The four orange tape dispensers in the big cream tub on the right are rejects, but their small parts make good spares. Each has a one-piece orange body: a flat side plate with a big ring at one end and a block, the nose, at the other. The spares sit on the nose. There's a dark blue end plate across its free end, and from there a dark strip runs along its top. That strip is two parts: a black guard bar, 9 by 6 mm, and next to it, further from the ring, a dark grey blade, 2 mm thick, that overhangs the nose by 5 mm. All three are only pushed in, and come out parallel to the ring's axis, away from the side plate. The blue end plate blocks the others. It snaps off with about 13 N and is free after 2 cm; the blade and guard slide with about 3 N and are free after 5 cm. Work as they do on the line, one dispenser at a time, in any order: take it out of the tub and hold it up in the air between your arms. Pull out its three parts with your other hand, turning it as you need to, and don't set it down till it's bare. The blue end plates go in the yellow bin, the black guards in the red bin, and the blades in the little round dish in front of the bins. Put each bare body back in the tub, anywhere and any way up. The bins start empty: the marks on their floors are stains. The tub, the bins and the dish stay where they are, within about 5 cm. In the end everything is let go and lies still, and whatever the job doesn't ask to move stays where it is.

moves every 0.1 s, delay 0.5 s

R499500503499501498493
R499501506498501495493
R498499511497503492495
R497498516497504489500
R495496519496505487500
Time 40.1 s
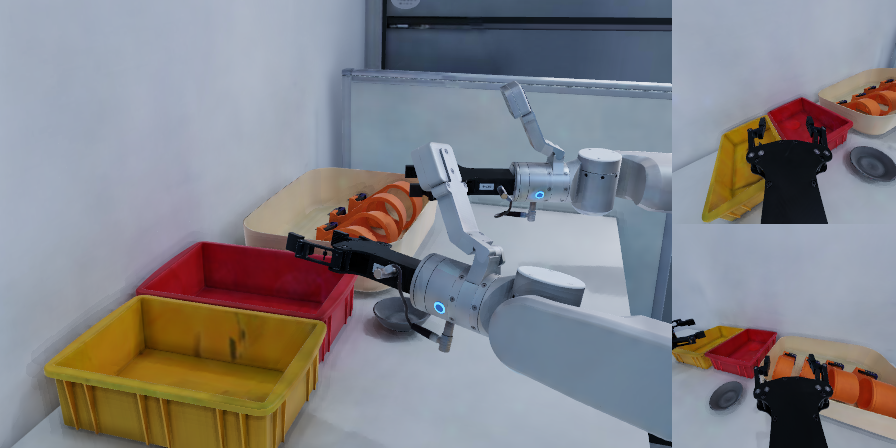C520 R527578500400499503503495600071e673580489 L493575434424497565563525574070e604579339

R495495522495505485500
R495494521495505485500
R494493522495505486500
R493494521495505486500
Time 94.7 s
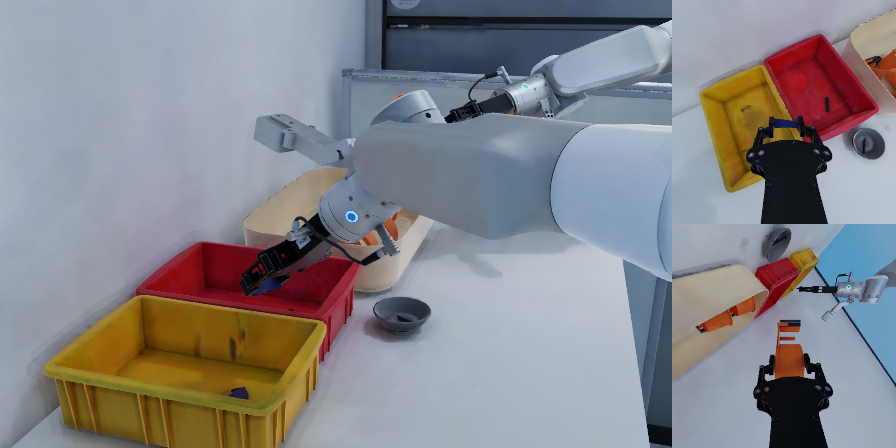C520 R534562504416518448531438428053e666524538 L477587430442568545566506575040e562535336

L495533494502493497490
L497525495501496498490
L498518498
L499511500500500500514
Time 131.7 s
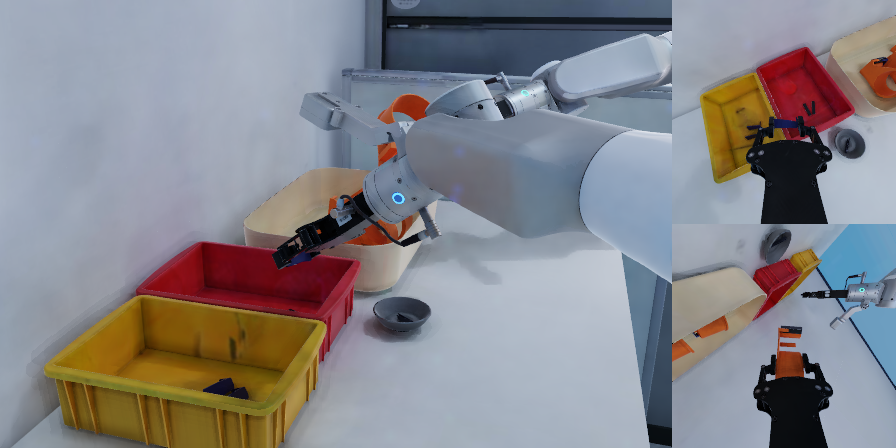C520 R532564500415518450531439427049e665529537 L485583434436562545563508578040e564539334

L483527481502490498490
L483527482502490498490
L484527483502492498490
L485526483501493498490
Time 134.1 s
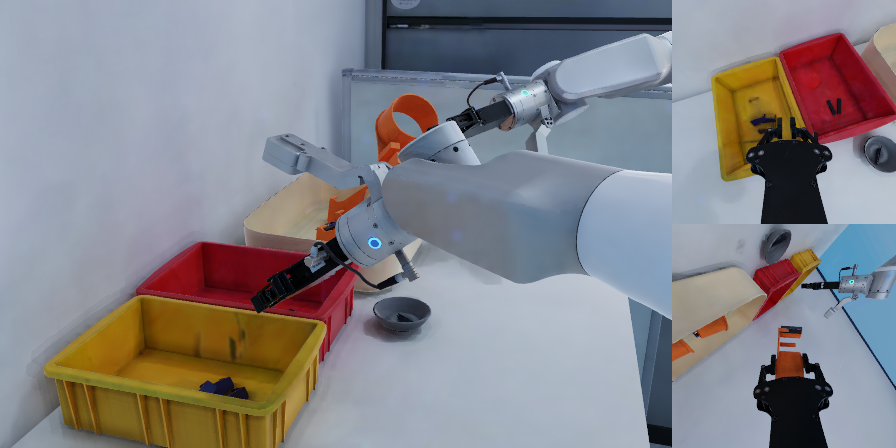C520 R532564500415518450531439427049e665529537 L481590428434564540558509581013e566543334

L528497526497510502500
L527493527498510502500
L526493526498509501500
L525491526497509501500
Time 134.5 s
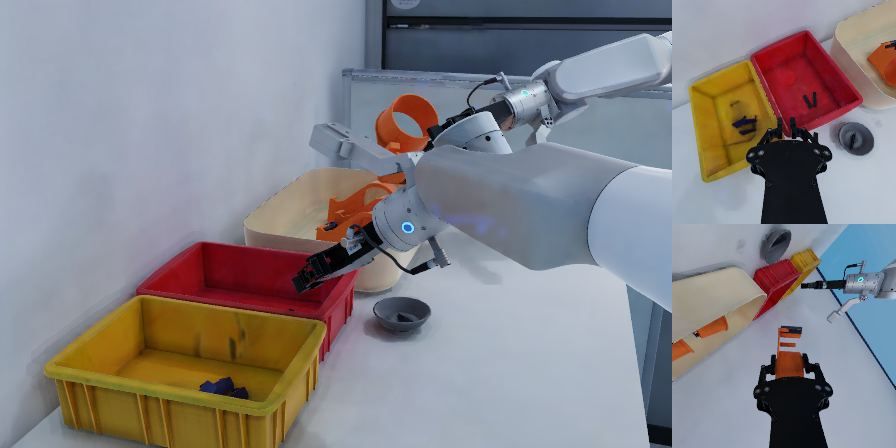C520 R532564500415518450531439427049e665529537 L492590438438564546567512573013e566543335

L524488526497509502500
L523486526498509502500e496502513
L522485525498509502500e496501513
L522483525499509501500
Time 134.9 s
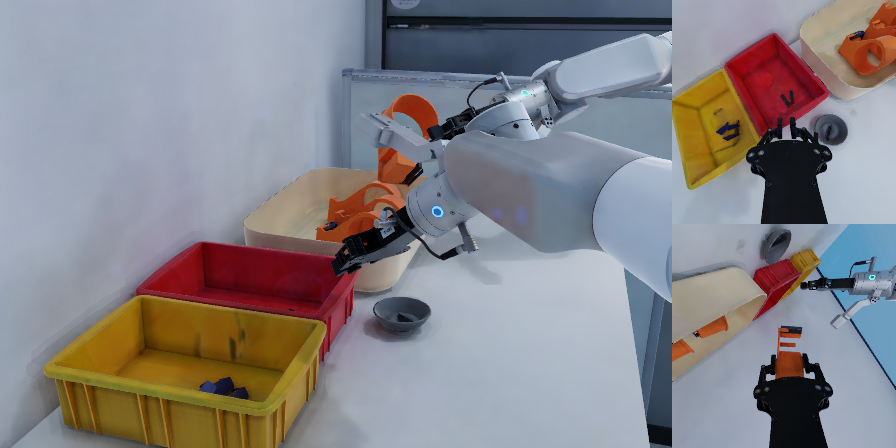C520 R532564500415518450531439427049e665529537 L502588446443565551575515565013e565543337

L521481525498509502500
L520480525498509502500
L521480526498509501500
L521480525498509501500
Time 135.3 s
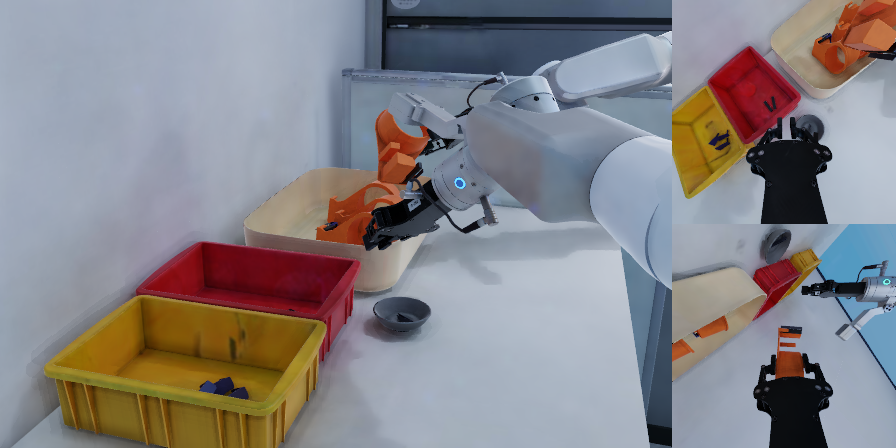C520 R532564500415518450531439427049e665529537 L513584457449566555583520553013e562543343

L525477530498511502500e489478521
L529473534497513502500e488471526
L516480522498508502500
L504492508
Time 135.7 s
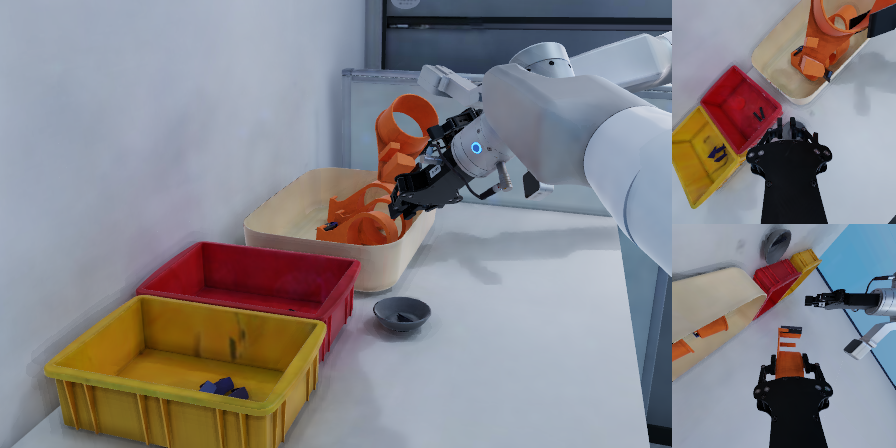C520 R532564500415518450531439427049e665529537 L521576466455567559588523542013e560539349

hold
hold
hold
L499505504
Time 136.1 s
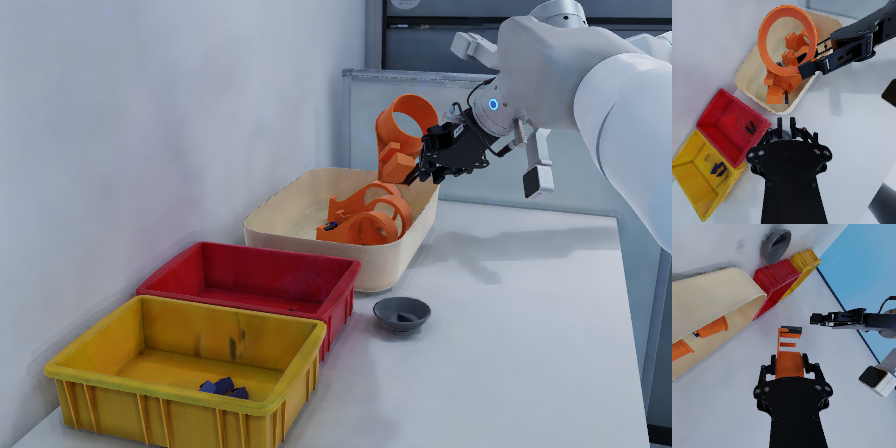C520 R532564500415518450531439427049e665529537 L530568476462568563592525529013e557534355

L497509508
L495511510
L495511511e498492508
L495511510e497490508
L494508508
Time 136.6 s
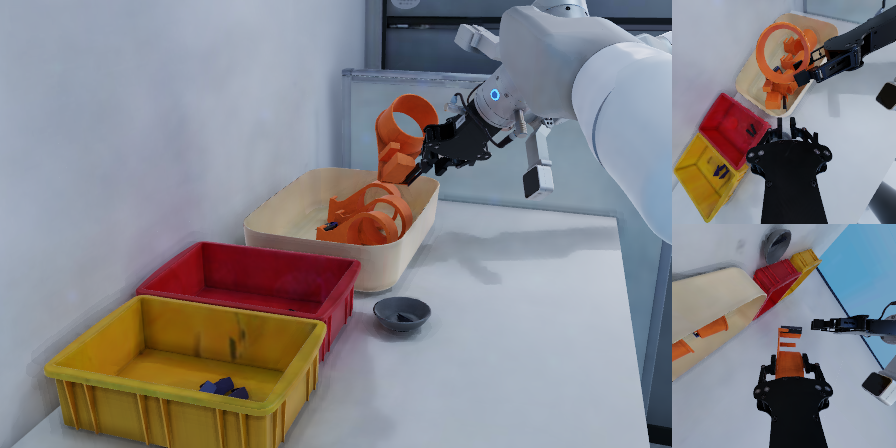C520 R532564500415518450531439427049e665529537 L530568478462568563592526528013e556532357

L496504505500501500486
L499500502500501500486
L499498501500500501494
L500498501
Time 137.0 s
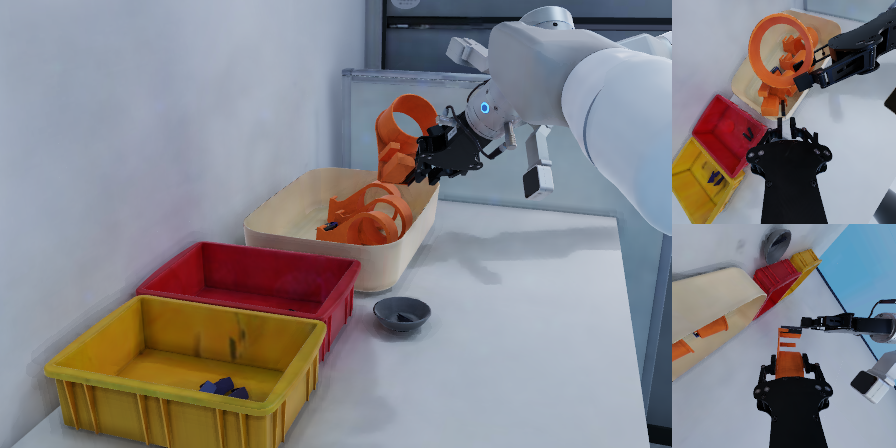C520 R532564500415518450531439427049e665529537 L528572481462568563593525528013e556531360

L500498501
L500498501
L500498501
hold
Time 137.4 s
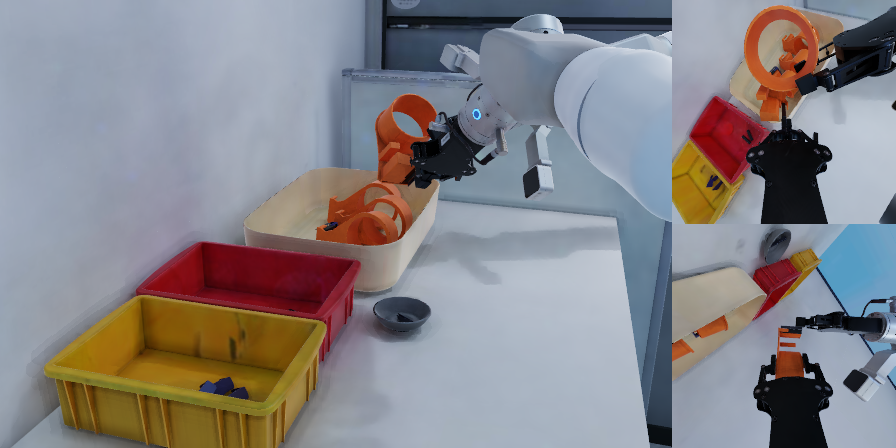C520 R532564500415517450531439427049e665529537 L527574483463568563593525528000e556530362

L501497499
L502495498
L505489492
L507484487
L509480484
L509482481e499487481
L507485484e499485484
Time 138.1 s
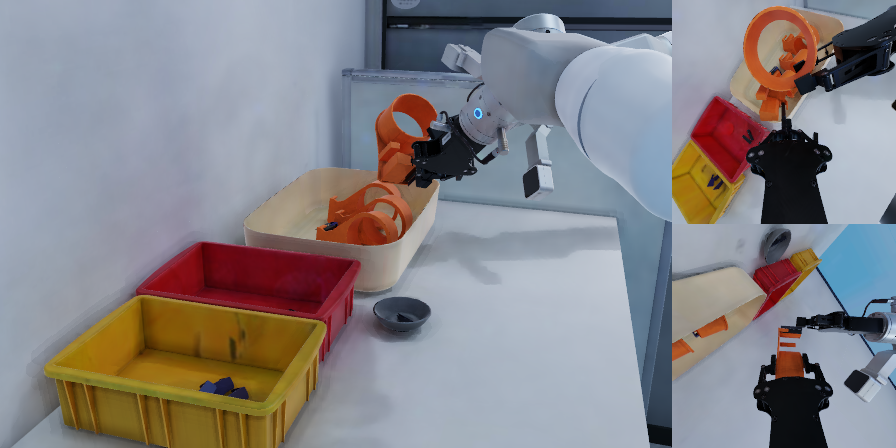C520 R532564500415517450531439427049e665529537 L528573482462568563593526527000e555530361

L503488487
L502496492
L500500496
L499502498
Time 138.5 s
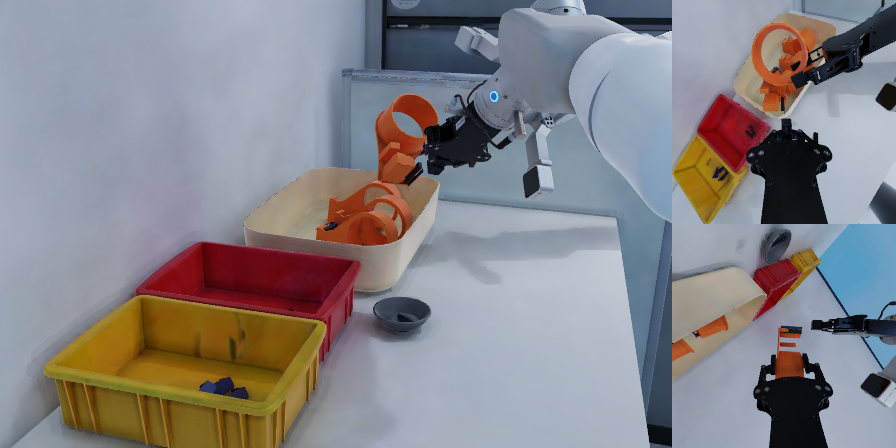C520 R532564500415518450531439427049e665529537 L532566477463568563593525527000e555528356

L499502498
L499502498
L499502498
hold
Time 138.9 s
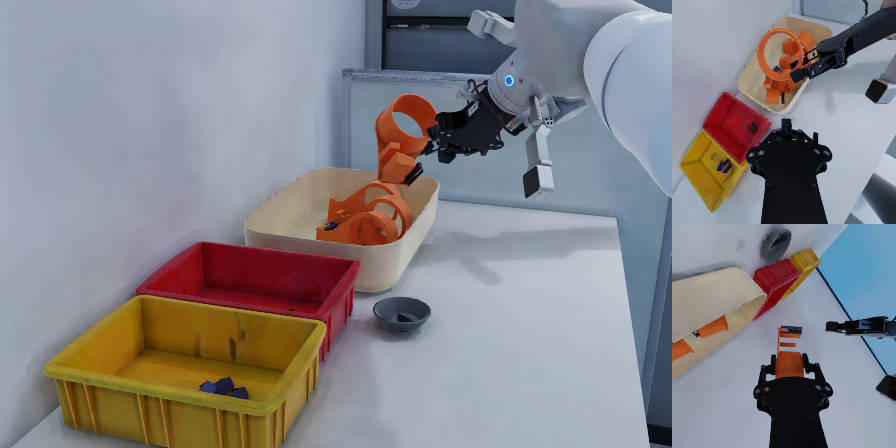C520 R532564500415518450531439427049e665529537 L533563474462567564593526527000e555525353

hold
hold
hold
hold
L498503503500500500514
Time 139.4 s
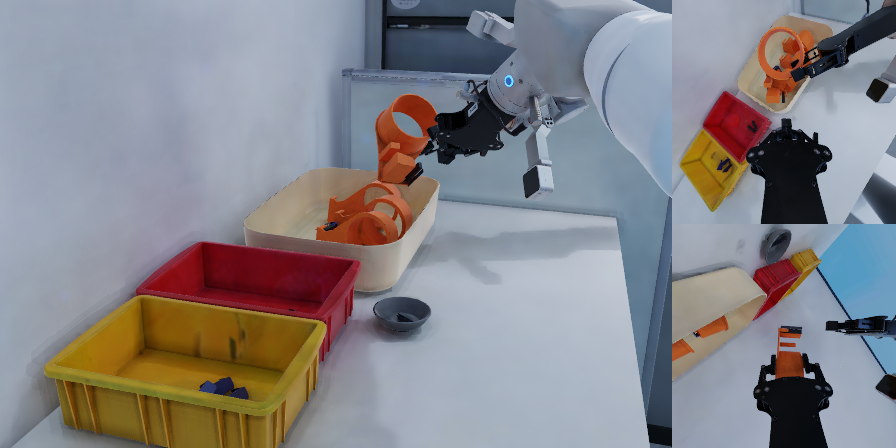C520 R532564500415518450531439427049e665529537 L533563474462568563593526527000e555525353

L496507507500500500513
L495511511500500500510
L495513513
L494513513e498496511
L495511512e498495510
L496506508
L497504507
L497504507
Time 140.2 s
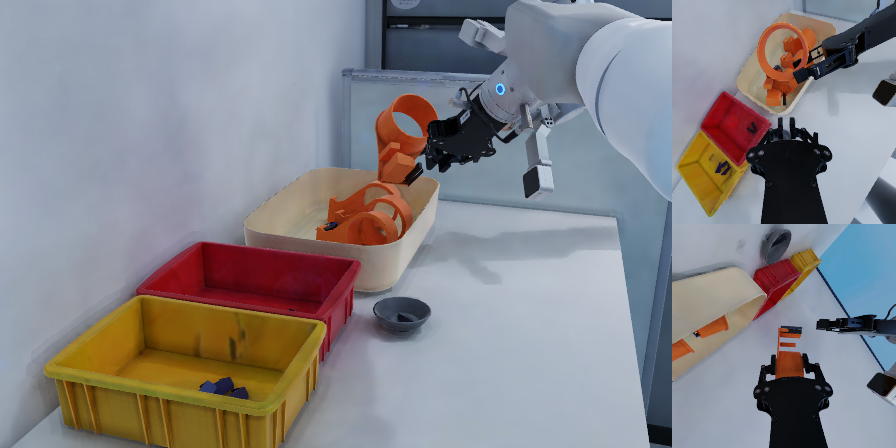C520 R532564500415518450531439427049e665529537 L530567477462568563592526528011e555525356

L498505507
L499504505
L499504505
L498504506
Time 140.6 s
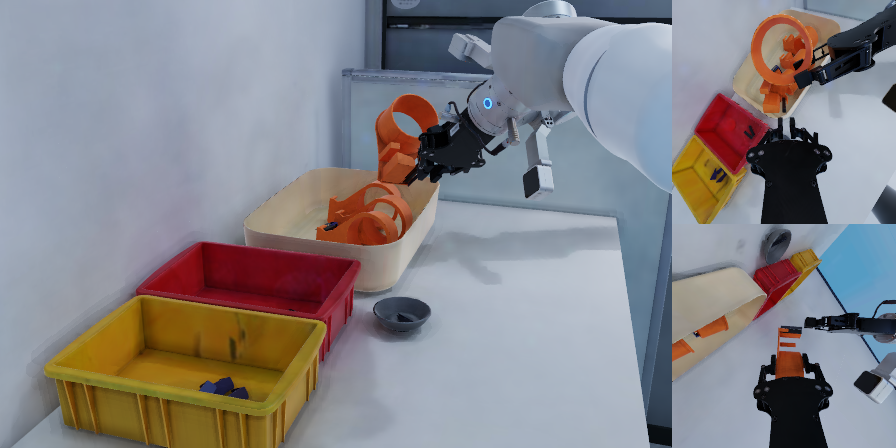C520 R532564500415518450531439427049e665529537 L529571480462568563593526528011e555525359

L499504506
L500503504
L501501503
hold
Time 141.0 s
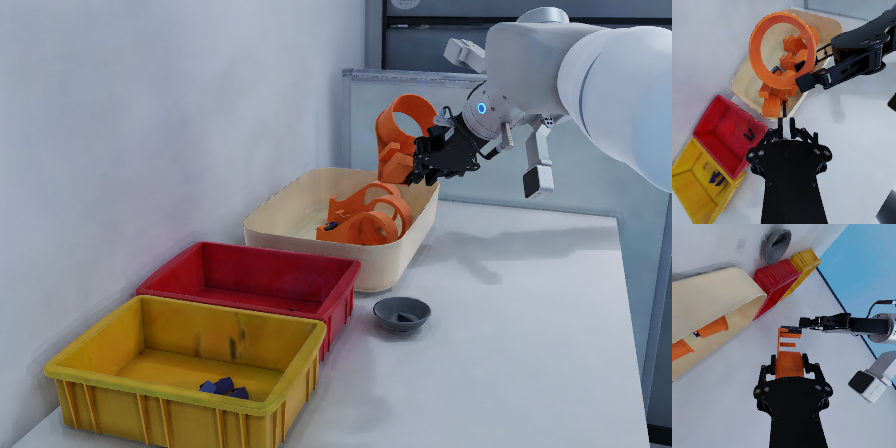C520 R532564500415518450531439427049e665529537 L527572482462568563592526528012e555525361

hold
hold
hold
hold
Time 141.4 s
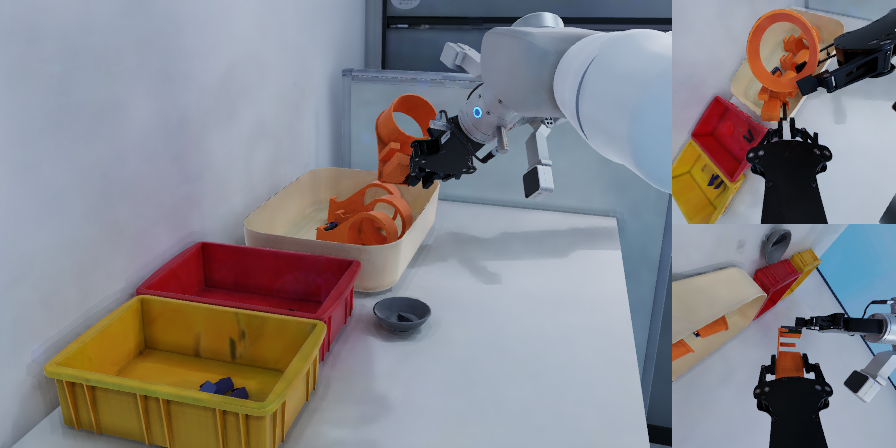C520 R532564500415518450531439427049e665529537 L527574483462568563593526528012e555526362

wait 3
L500500500501500499488
L500500500501500499488
L499500499500500500495
hold
hold
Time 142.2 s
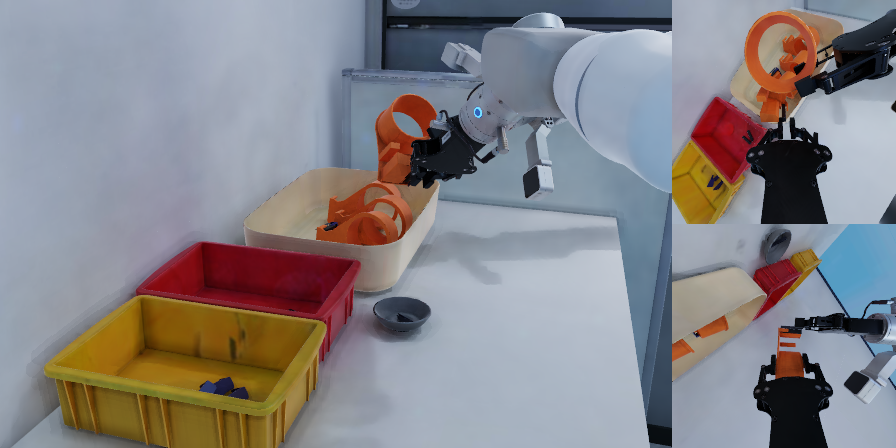C520 R532564500415518450531439427049e665529537 L527573483462568563593526528012e555526362

hold
hold
hold
L501498498
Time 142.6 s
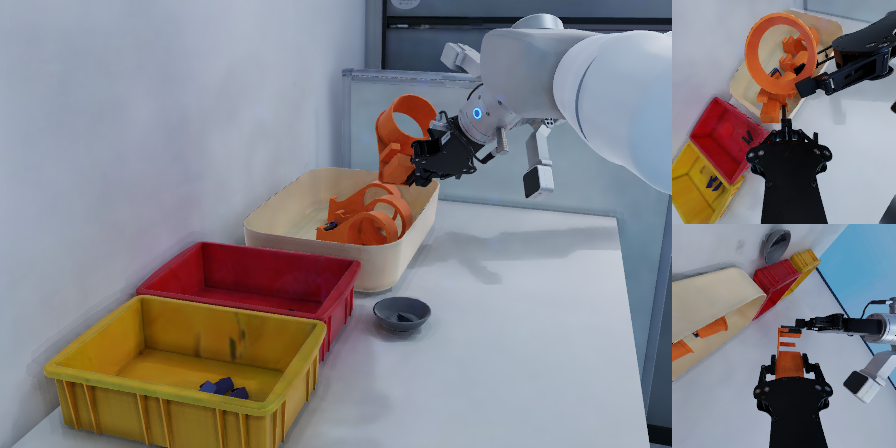C520 R532564500415518449531439427049e665529537 L527574483463568563593525528001e555526361

L501496496
L505490492
L508485487
L510482484
L511480483
L509484486
L506487489
L502493494
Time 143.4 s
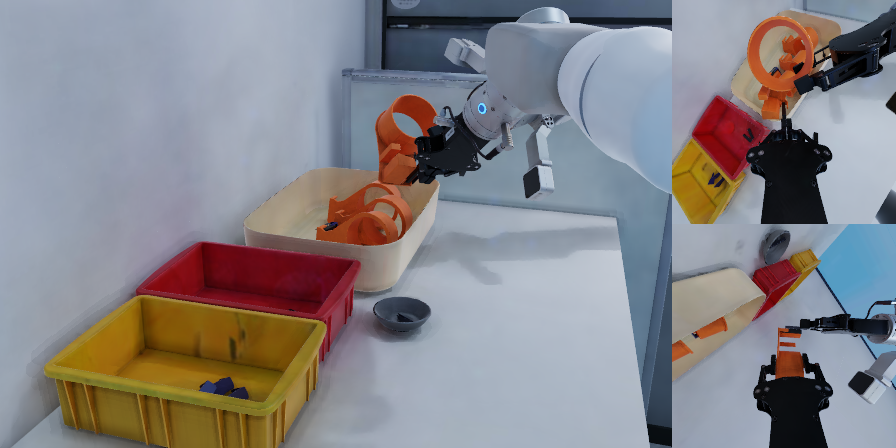C520 R532564499416518449531439427049e665529537 L529571481463568563593525528001e555525359

L499496498e499493498
Le499494500
hold
hold
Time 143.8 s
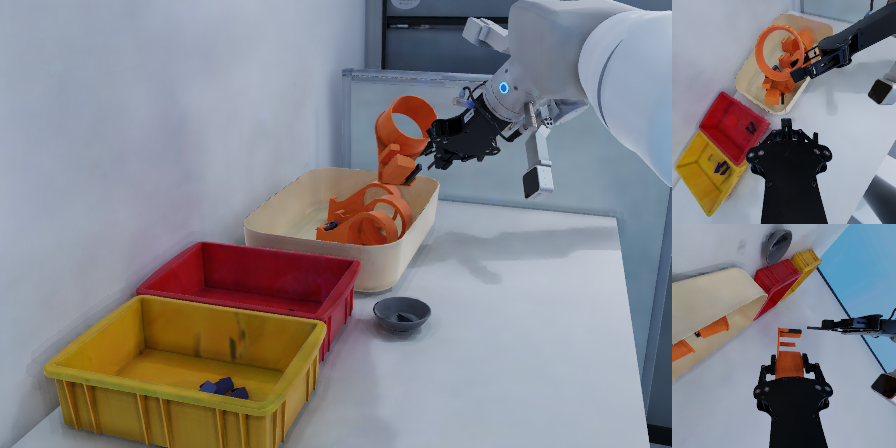C520 R532564500415518450530439427049e665529537 L533565475463568563593525527001e555523354

hold
L498506498
L497513496
L494523492
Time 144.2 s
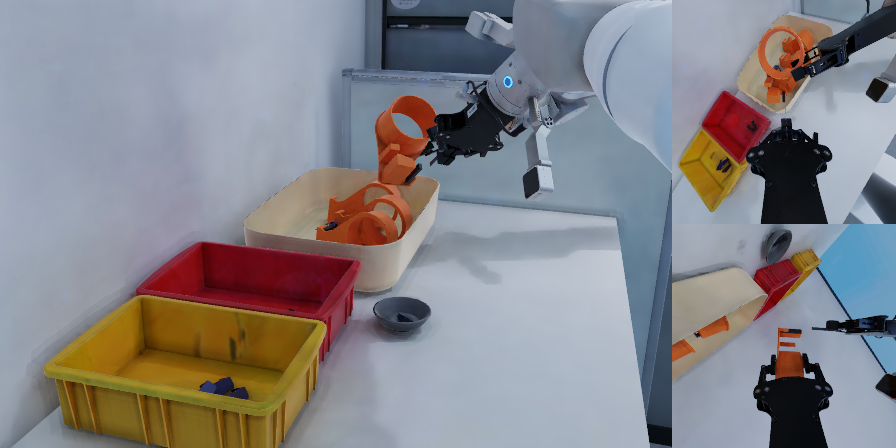C520 R532564500415518450531439427049e665529537 L533563474463568563593525527001e555522352

L493530489500499499499
L492533487
L492534487
L491533487500499499499
L491533487
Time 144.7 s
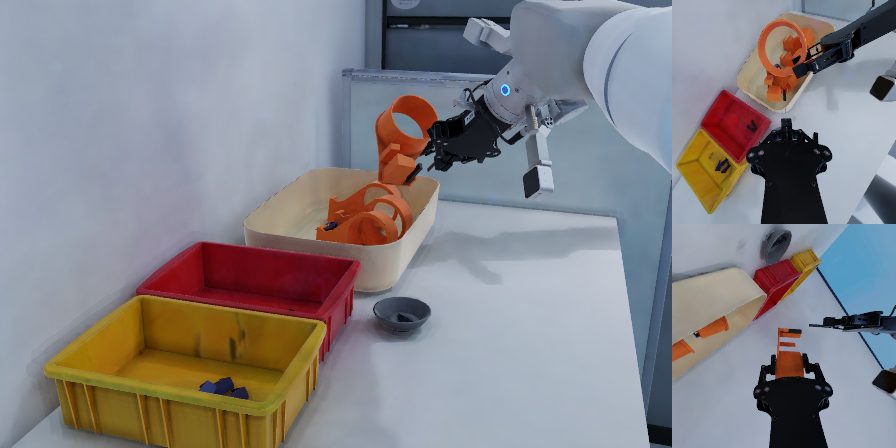C520 R532564500415518450531439427049e665529537 L532566473463567564593525528001e555523351

L491533487
L492533487
L492533487500499499499
L492533487
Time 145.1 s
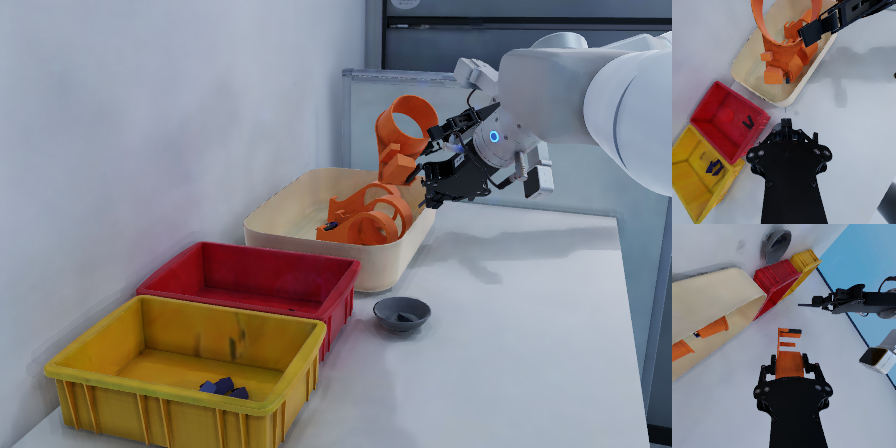C520 R532564500415518450531439427049e665529537 L528580468463567564593524528001e557527346

L491533486
L491532486500499499499e507515493
L492526488e506513494
L494520490
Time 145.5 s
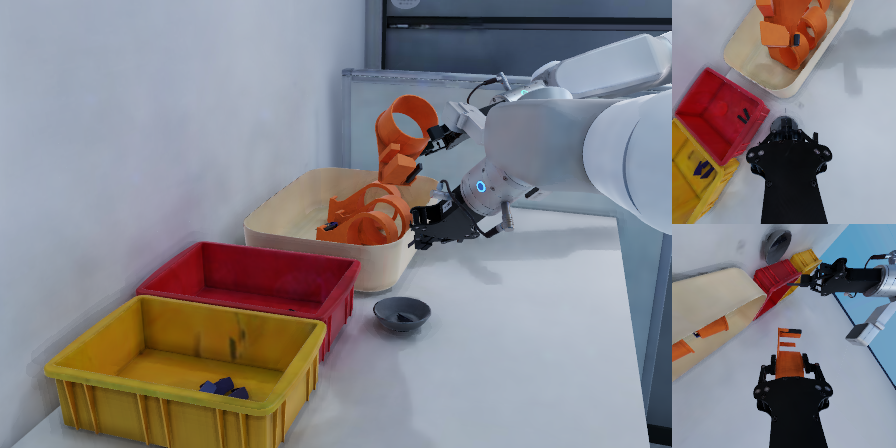C520 R532564500415518450531439427049e665529537 L525592464463567564593524529001e558531343

L495513493
L496511493
L498507496500500500514
L499505498500500500511
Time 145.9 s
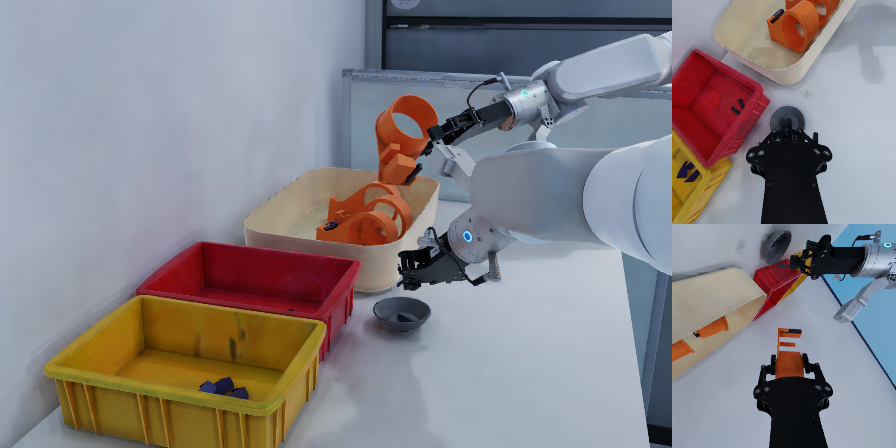C520 R532564500415518450531439427049e665529537 L522604459463567564593523530001e560535341

L499502499500500500508
L500500499
L500497501499502502500
L501495503498503504500
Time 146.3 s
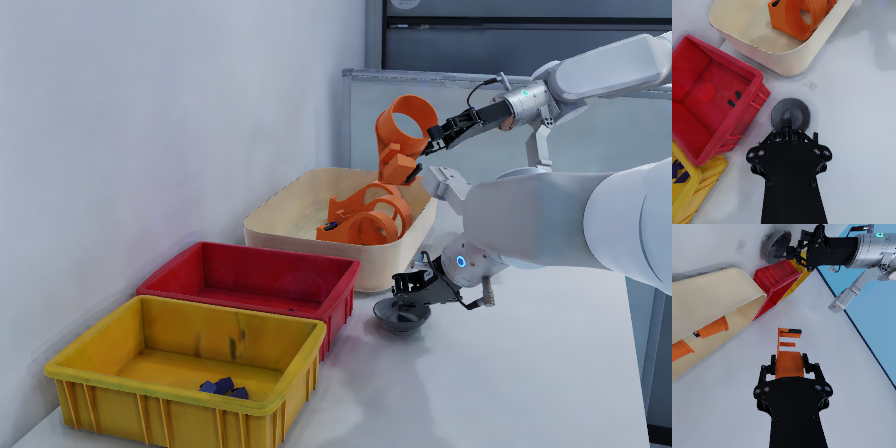C520 R532564500415518450531439427049e665529537 L520607457463567564593522530002e561536340

L502489507496507507500
L505485510494511510500
L505480512493513512500
L505480512493513512500
